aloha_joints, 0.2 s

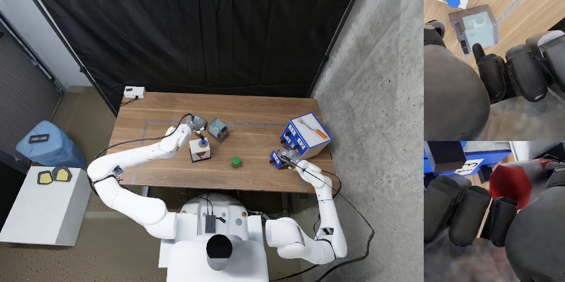R joints -79 -52 21 -111 -89 44 7, 494 -416 77, 43 -49 -76, -83 -55 -11, 46, tips -62 -138 229, -59 -196 229, -27 -140 130, -8 -146 122, 9 -152 116. L joints -25 67 90 -137 9 41 -28, 531 98 251, -1 0 -100, 100 -8 -1, 42, tips -63 146 219, -63 199 219, -28 152 127, -8 157 118, 9 162 111. Camera -86 39 1314, 47 1 -88, 3 -100 1
[-0.441, 1.171, 1.569, -2.383, 0.149, 0.709, -0.492, 0.44, -0.063, 0.146, 0.219, -0.063, 0.199, 0.219, -0.028, 0.152, 0.127, -0.008, 0.157, 0.118, 0.009, 0.162, 0.111, -1.372, -0.902, 0.368, -1.946, -1.557, 0.774, 0.129, 0.48, -0.062, -0.138, 0.229, -0.059, -0.196, 0.229, -0.027, -0.140, 0.130, -0.008, -0.146, 0.122, 0.009, -0.152, 0.116]

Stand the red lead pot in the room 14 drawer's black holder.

[-0.441, 1.171, 1.569, -2.383, 0.149, 0.709, -0.492, 0.46, -0.063, 0.146, 0.219, -0.063, 0.199, 0.219, -0.028, 0.152, 0.127, -0.008, 0.157, 0.118, 0.009, 0.162, 0.111, -1.371, -0.898, 0.355, -1.936, -1.573, 0.763, 0.115, 0.00, -0.062, -0.138, 0.229, -0.059, -0.196, 0.229, -0.027, -0.140, 0.130, -0.008, -0.146, 0.122, 0.009, -0.152, 0.116]
